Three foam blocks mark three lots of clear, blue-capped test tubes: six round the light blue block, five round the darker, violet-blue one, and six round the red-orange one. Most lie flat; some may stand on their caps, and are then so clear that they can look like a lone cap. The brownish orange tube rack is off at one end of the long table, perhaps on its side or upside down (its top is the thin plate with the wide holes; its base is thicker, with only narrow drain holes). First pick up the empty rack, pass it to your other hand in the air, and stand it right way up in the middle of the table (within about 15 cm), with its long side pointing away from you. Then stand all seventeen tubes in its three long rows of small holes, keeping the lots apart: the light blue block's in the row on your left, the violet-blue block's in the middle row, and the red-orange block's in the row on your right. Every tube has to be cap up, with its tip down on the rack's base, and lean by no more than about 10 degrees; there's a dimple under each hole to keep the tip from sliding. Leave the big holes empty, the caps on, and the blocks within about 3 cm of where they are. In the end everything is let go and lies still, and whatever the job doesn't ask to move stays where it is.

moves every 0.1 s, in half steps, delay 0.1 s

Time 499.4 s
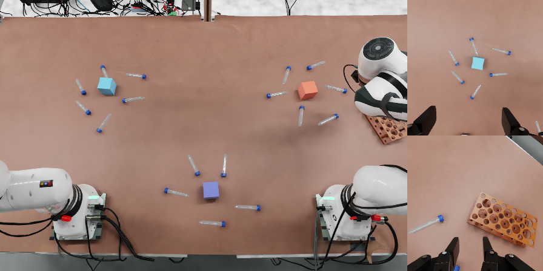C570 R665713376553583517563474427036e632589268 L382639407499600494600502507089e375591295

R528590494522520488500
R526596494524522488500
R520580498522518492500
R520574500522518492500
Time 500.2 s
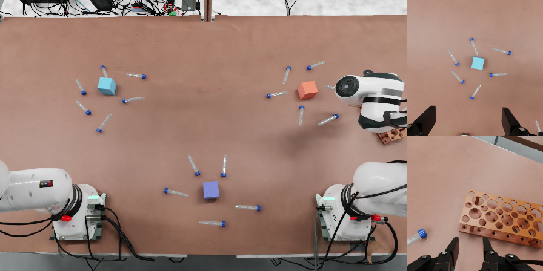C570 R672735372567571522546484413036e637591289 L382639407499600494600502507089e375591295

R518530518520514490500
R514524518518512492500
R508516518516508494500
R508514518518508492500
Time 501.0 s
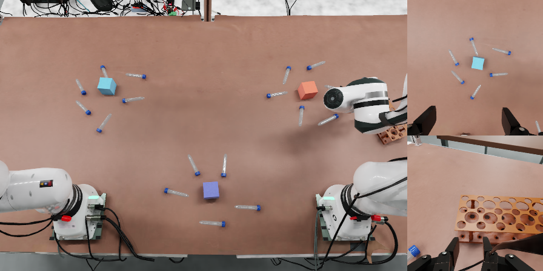C570 R676741373575561525535495407036e640595302 L382639407499600494600502507089e375591295

R500508516512504496500
R500502516508502498500
R500498516508500498500
R500494512506500498500
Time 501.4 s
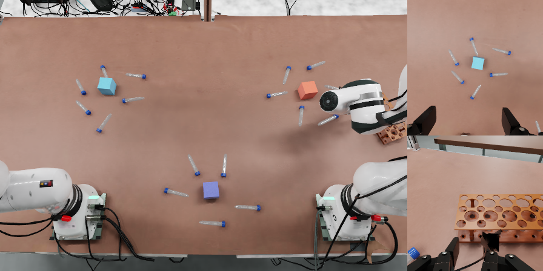C570 R676743374577559525533497406036e641596305 L382639407499600494600502507089e375591295

R502494510506500498500
R500496508
R500498506
R498500504
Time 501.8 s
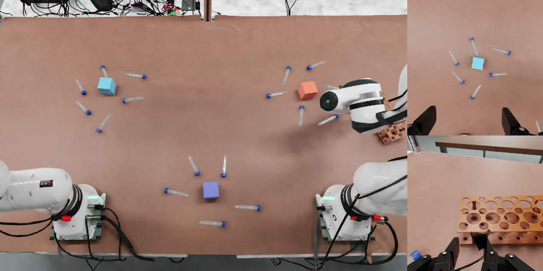C570 R676742375577558526533499406036e641596305 L382639407499600494600502507089e375591295

hold
hold
hold
hold
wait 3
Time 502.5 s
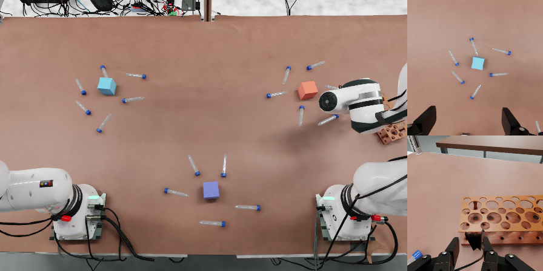C570 R676742375577558527533500406036e641597306 L382639407499600494600502507089e375591295

R512516502
R524532504
R534548506
R542556504
R538552504
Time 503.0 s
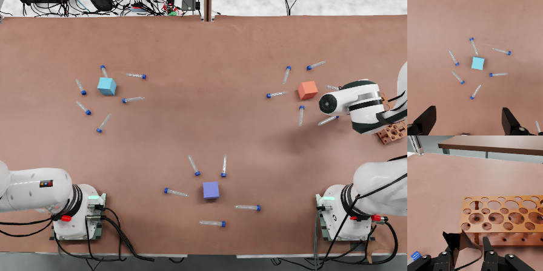C570 R678745376577557529535500406036e643598309 L382639407499600494600502507089e375591295

R536542504
R534532506
R530522506
R530516504
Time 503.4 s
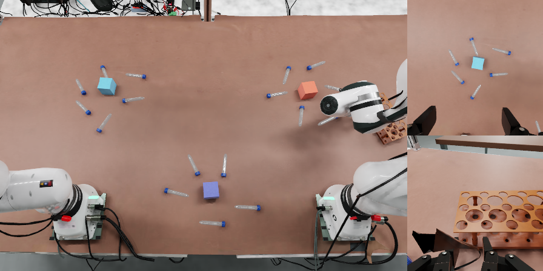C570 R682751377577557528534500406036e646602315 L382639407499600494600502507089e375591295

R528512502
R524510500
R522510498e528508504
R518510498e528506502
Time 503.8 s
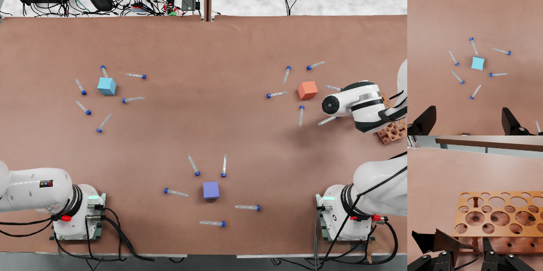C570 R685753378577557528534499406036e648604317 L382639407499600494600502507089e375591295

R518510498
R514508498
R512508498
R508504498
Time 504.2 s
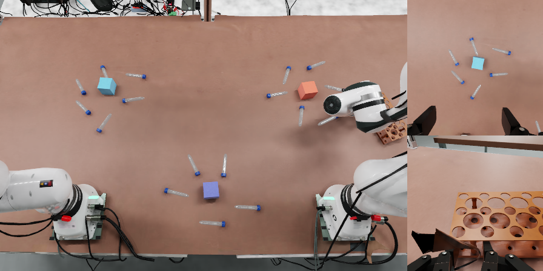C570 R686754379577557527534499406036e650605318 L382639407499600494600502507089e375591295

R508504498
R508502498
R508502496e518502496
R508502496502502502464e518502496
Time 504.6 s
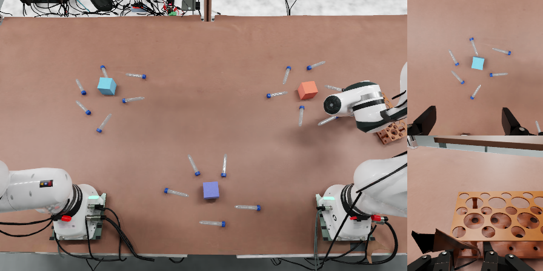C570 R687754379577557527534499406036e651605318 L382639407499600494600502507089e375591295

R506502496500502502464
R506502494500502502466
R504500496500500500482
R498500498500500500492
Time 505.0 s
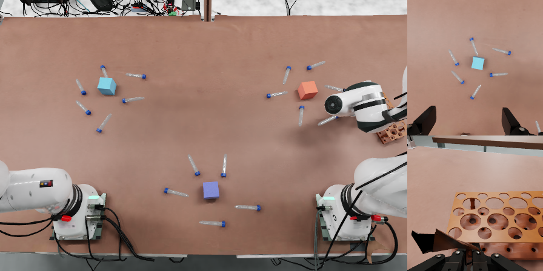C570 R688755379577558527533500406008e653605318 L382639407499600494600502507089e375591295

R496500498500500500492
R496500498500500500492
hold
hold
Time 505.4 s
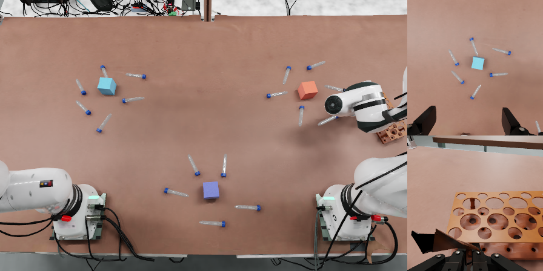C570 R688755379577558527533500406008e653605318 L382639407499600494600502507089e375591295

hold
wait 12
R502480496 L526516508494508488460
R502460496 L550530516490516474460
R502460496 L550530518490516474460
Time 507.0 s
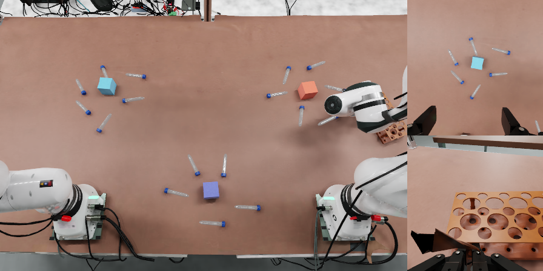C570 R687755379577558527533500406008e653605317 L383640407501600493600500505081e375591296

R490432498494490500492 L558536524490516474462
R480406502486482500492 L564536530490516472477
R472384502480474500492 L578536532492518470487
R478388502482476498492 L566526528494514476500
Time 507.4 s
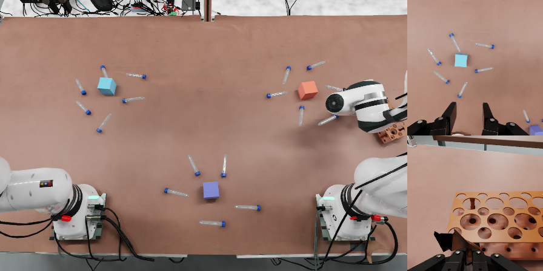C570 R685751378575560527535498406008e651602313 L392647409513598487599487499037e374593301

R468388500482472496492 L570528530494514476500
R454398496482470496492 L578528532496516472500
R438402496478468498492 L586532533496518470500
R448416500482472496492 L570526530498514474500
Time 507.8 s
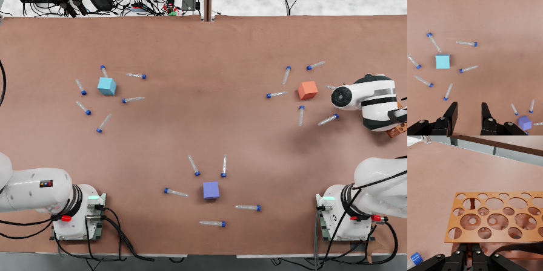C570 R679740378571564529544491411008e643595301 L401652412523596482597475493036e374596307

R442416502484470496492 L548514524508538478500
R432420504484468496492 L528500518518560478500
R420420504482466496492 L518490512526578478500
R432426508486470496492 L514486510522564480500
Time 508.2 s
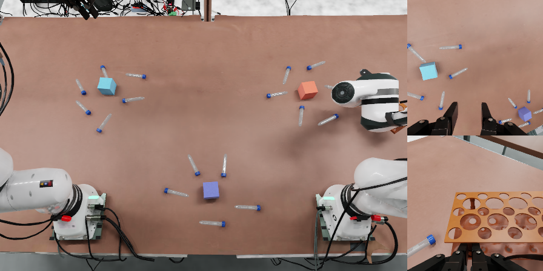C570 R670733377567567531554484417008e637591291 L407657414529593479590466473036e374598311

R428426508488468494492 L510486508524568480500
R424428508486466494492 L508488508526574478500
R414428509484462496492 L508490508528584478500
R428434510490468496492 L508492508522566482500
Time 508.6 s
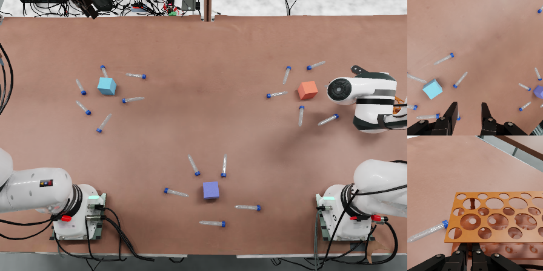C570 R659728377564570533562478425008e631590282 L408656414529593479570464438036e374598311

R426432510490466496492 L508492506524568482500
R420434510490464496492 L508492508526574480500
R408432511488462496492 L506494508530584478500
R422438512492466496492 L504494508524566482500
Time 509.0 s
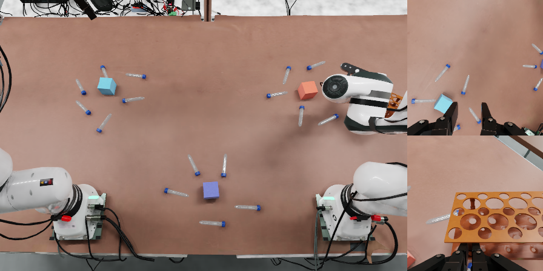C570 R649723376559573535571473435008e627590274 L408655414530593479538468413036e373598311

R420438512492464496492 L504496506524568482500
R418438510492464496492 L506496506526574482500
R408438511490460496492 L506496506528584480500
R422440512494466496492 L506498506524566484500
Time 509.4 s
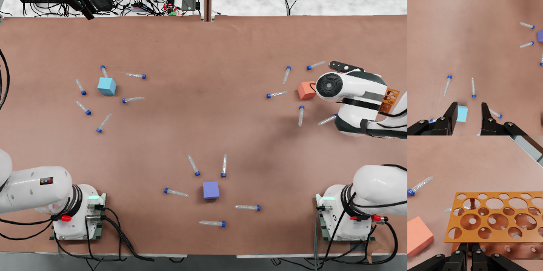C570 R637720376555575537579470446008e626590268 L408655414530593479500478402036e373598311

R418440514494466496492 L528512512514546480500
R416438517494464494492 L550526518506528478500
R406436517492460494492 L570538524500520472500
R420438520494466494492 L564534524498514474500
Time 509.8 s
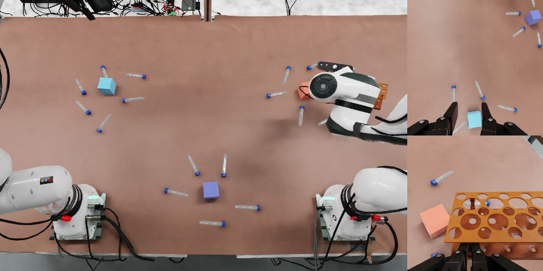C570 R625717375549577540585467459008e626590264 L411657415533592478475486404036e373598312

R416438521494466494492 L566534526498512474500
R412438523494464494492 L570528526500512472500
R400438521492460496492 L578526528500514468500
R414442521494466496492 L566518524500512474500
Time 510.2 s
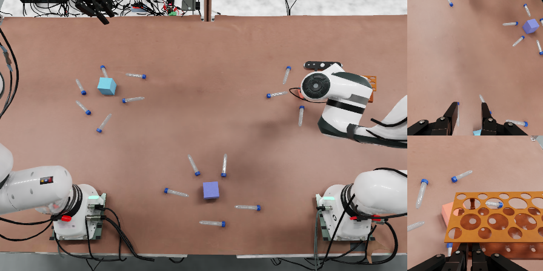C570 R614714375545578543589465472008e627590262 L420664417541587474467488406036e372601318

R410442521494466496492 L568520526500510472500
R406444521494464494492 L574522528500510470500
R394446519492460494492 L582524530500512468500
R408452519494466496492 L568520526500510474500
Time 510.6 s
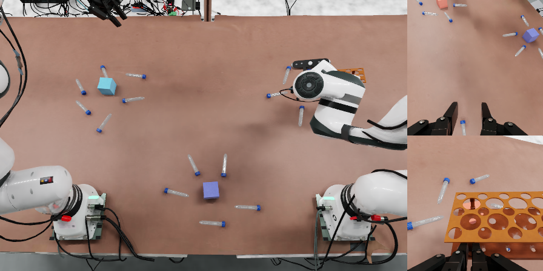C570 R603711375540579546592463485008e628590262 L429668419550582471461491408036e372605323

R404456519492466496492 L572520526502510472500
R398460519492464496492 L576520526502510470500
R386462519490460496492 L586522525502510468500
R400466519492466496492 L572518524502508472500
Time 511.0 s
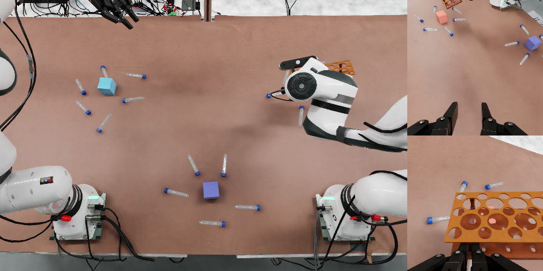C570 R592707375535580549592461498008e628590262 L438673422558575468456495410036e372609328

R398468519490466496492 L574518524502508472500
R394468521490464496492 L578518524502508470500
R382466521490460496492 L586520525502510466500
R398468519492466496492 L572514524502508472500
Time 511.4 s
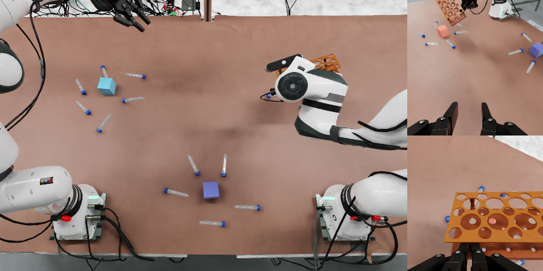C570 R580705375529581551591460512008e628590265 L448678423565568465452501412036e372614333

R394468519492466496492 L576516524502506470500
R392468517492464494492 L578516524504506468500
R380466517494460494492 L584516521504506466500
R398468517494466496492 L572512520502506472500
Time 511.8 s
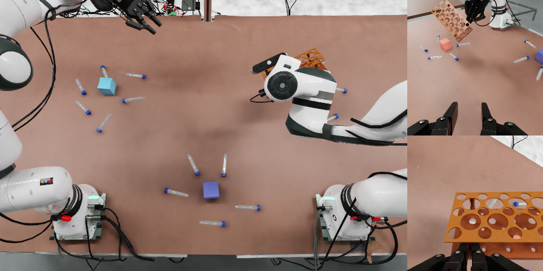C570 R568704375523582552588459525008e626590269 L458683425571559463449507414036e373620338

R394468519496466496492 L572510518502506470500
R392468521496464494492 L574508518504506468500
R382466521496460492492 L580508520504504464500
R398468523498464494492 L566506518504502470500
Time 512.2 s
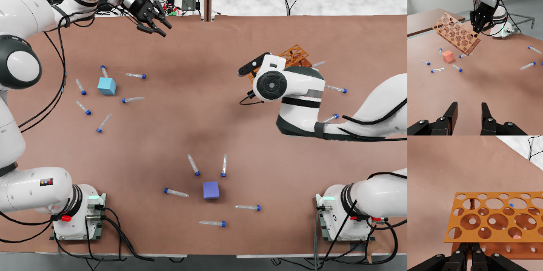C570 R556703374517583553583459537008e625590274 L467687426577550460447514416036e374627342

R394468525500462494492 L564504516504502470500
R392470527502460492492 L564502514504502468500
R382468525502458492492 L568500512504504466500
R396470523502464494492 L558498512504502470500
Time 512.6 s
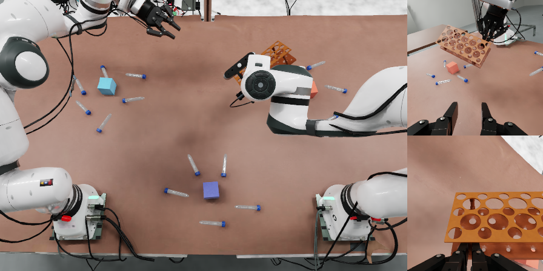C570 R543702374512584554576458549008e622591279 L475690426582541459448522418036e375633346

R394472523502464494492 L556498512504502470500
R390472525502462492492 L556494512504500468500
R380472525504458492492 L558492510504500464500
R396472525504464492492 L548492510504500470500
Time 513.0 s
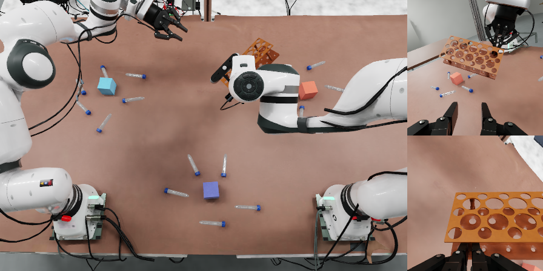C570 R531702374506584554568457559008e620592286 L482692426585531458449530419036e376639348

R398476525504462494492 L546492508504500468500
R408478525504464492492 L542490508504498468500
R412478525506464494492 L540486508504498468500
R418476524506466494492 L536486508504498472500
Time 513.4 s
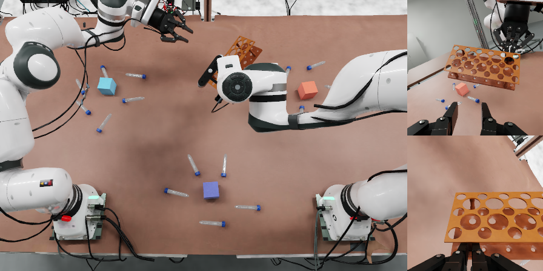C570 R520702374501584555559455567008e617594292 L488693425588521457452537420036e377644350

R430476522506470496492 L528484510502498476500
R438478522506470496492 L524482510502496476500
R444478522506470496492 L522482508502496476500
R446480522506470496492 L520482506502496476500
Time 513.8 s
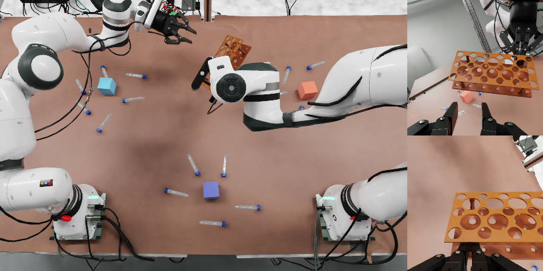C570 R514703374497583555551454572008e615596296 L491693424589513457456542421036e377648352

R446480520508472496492 L518482506502496478500
R446480520508472498492 L516482508502496478500
R446480518506472498492 L516480508502496478500
R448480520506472498492 L514480510500496480500
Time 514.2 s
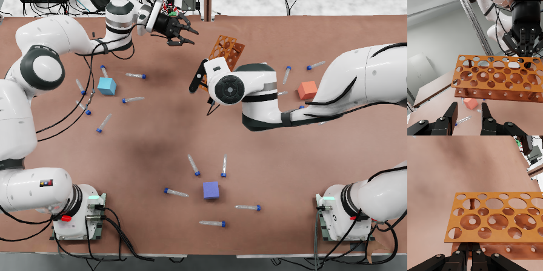C570 R511704374494583556545452576008e614597298 L493693424590507457459547422036e377650352

R456476522506478498492 L510480510500496482500
R460474522506482500492 L508480510500496486500
R464474520506484500492 L506480510500496488500
R466472520506484500492 L504480510500498490500
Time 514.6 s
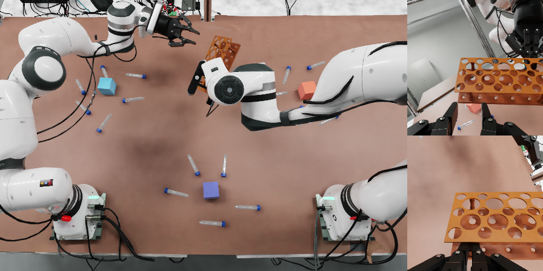C570 R510704375493583555541452578008e613598299 L494694424590504457461549422036e378652353

R466472518506484500492 L504480508500498490500
R466472518506486500492 L504484508498498492500
R472476516506488500492 L502490504
R480486512504492500492
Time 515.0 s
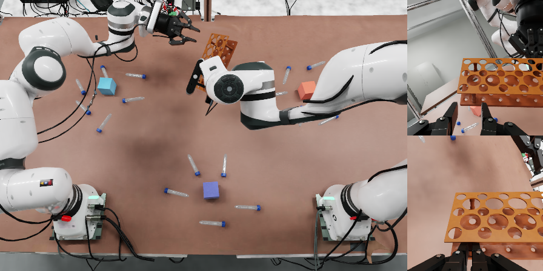C570 R507702376490582556538451578008e613598300 L494691425591501458464550421036e377653353

R490496508
R498502504
R502502502
hold
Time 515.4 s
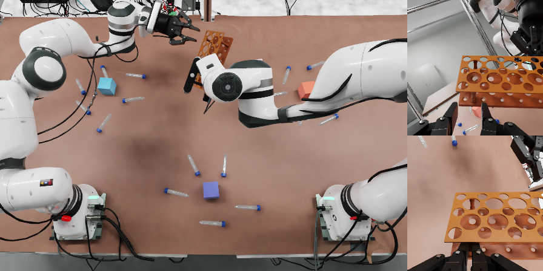C570 R505701377489581557535450579008e613598300 L494691425591499459465550421036e377654353

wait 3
R504498500
R504498500
R504498500
R502498498
R502498498
R502498498 L520504488
R502498498 L536506480500502500500
R504498500 L548508474498504500500
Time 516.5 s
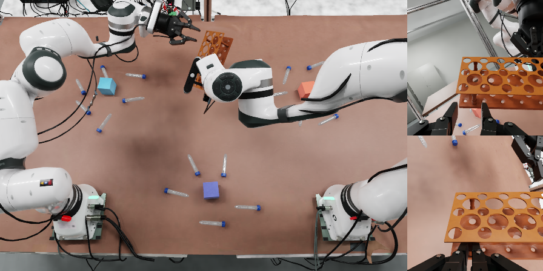C570 R505701377489581557535450579008e613598301 L495691425591499458464550421036e378654353

R504498500 L544508478
R504498500 L540508484
R504498500 L534508492
R504498500 L530508498
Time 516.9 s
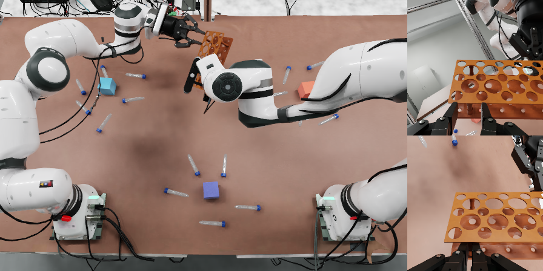C570 R505701377489581557535450579008e613598301 L501691420590499455462550422036e380654353

R504498500 L528508496
R502498498 L530508494
R502498498 L530508492
L530508490
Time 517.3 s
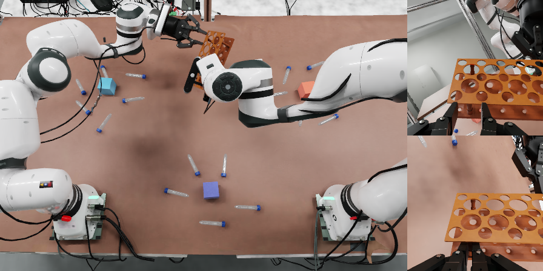C570 R505701377489581557535450579008e613598301 L502691420590499456462550422036e381654353

L530506490
L528506490
L526504492
L524504492
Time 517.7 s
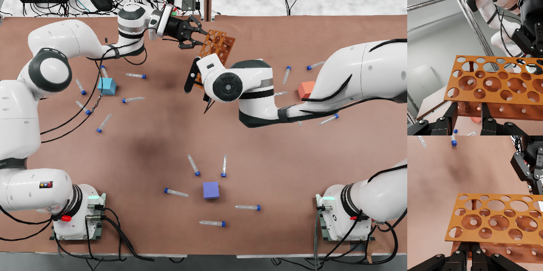C570 R505701377489581557535449579008e613598300 L504691419590499456462549422036e382654353

R502504498 L520504496
R502504498 L516504500
R502504498 L512504500
L512504502
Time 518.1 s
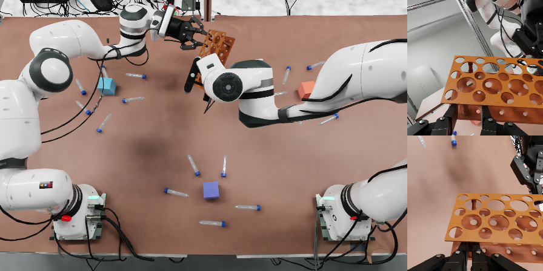C570 R505701377489581557535449579008e613598300 L506691418590499456462549422036e383654353

L510504502500496498464
L510504502500496498464
L510504502500496498464
L506504500500498500480
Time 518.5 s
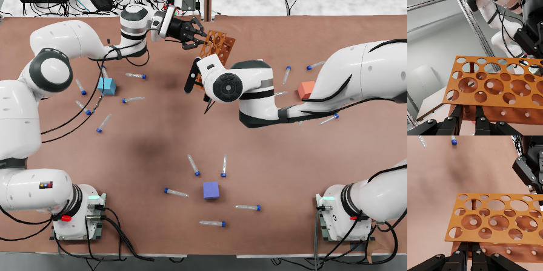C570 R506701377489581557535449579008e613598300 L507691419590499457463549421014e383654353

R498496504 L502504498500500500492
R498494504 L500502498500500500492
R498494504 L500502498500500500492
R498494504
R498494504
R498494504
R498494504
R498494504
R498494504
R498494504
R498496504
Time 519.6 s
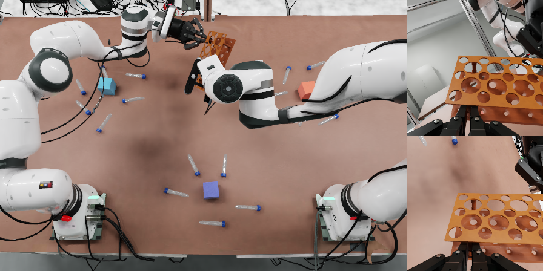C570 R506701376489581557536450579008e613598300 L507692419591498458464549421008e383654353

R496496504
R496496504
R496496504
R498496504
R498496504 L500504498
R498498504 L500504498
R498498502 L500504496
R498498502 L500504496
L500504496
L500504496
L500504496
L500504496
L500504496
L500504496
L500504496
R500500502498500500528 L500504496
R500500502498500500528 L502504496
R500500502500500500528 L502504496
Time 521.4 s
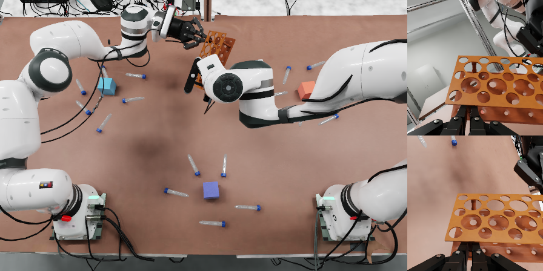C570 R505701377489581557536450578015e613598300 L507692419591498458464549421008e382654353

R502508496498498498516
R502514490 L498496502
R500514488 L498494502
R500514488 L498494502
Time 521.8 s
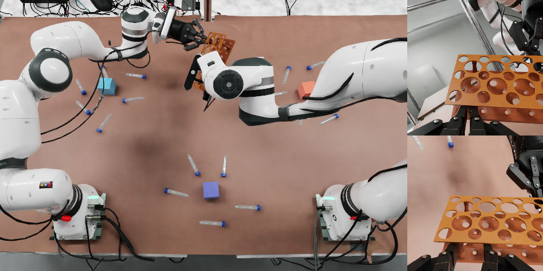C570 R505699379489581558537450578037e613598300 L507693418590498457464549421008e382654353

R500514488 L498494502
R500514488 L498494502
R500512488 L498494502
R500512488 L498494504
